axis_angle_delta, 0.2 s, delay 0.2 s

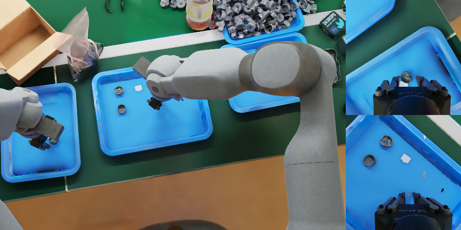R 500 -2 16, 13 5 -99, 69 -72 5, 18. L 419 327 15, -1 0 -100, -85 52 0, 39. Camera 90 12 1250, 28 -3 -96, -12 -99 0

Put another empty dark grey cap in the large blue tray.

right position: 0.0 0.0 0.0; rotation: -0.68 0.57 -0.46 0.1; gripper: 1.9
left position: 0.1 -0.1 0.0; gripper: 1.6
